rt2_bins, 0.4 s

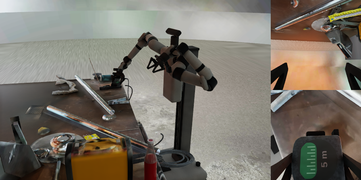R 326 -402 87, 42 57 -71, 80 -60 -1, 72. L 280 249 380, 78 -2 -63, 2 100 -1, 89. Camera 923 1696 816, -33 -88 -34, -94 35 0

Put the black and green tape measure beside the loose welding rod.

0 134 157 128 128 126 131 83 128 128 128 128 128 128 3
